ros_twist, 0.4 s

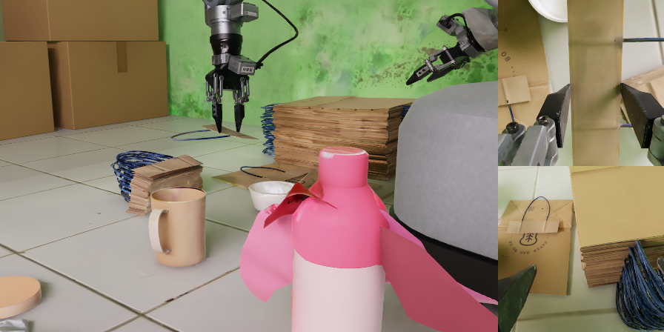R 293 -211 234, 79 12 -60, 16 -99 2, 101. L 480 166 148, -19 11 -98, 5 99 10, 44. Camera -418 817 325, 77 -60 -23, -62 -79 0

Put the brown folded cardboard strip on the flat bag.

right_twist: {linear: {x: 0.000, y: 0.000, z: 0.000}, angular: {x: 0.00, y: 0.00, z: 0.00}}
right_gripper: {position: 0.101}
left_twist: {linear: {x: -0.026, y: -0.140, z: -0.026}, angular: {x: -0.01, y: 0.01, z: 1.34}}
left_gripper: {position: 0.032}
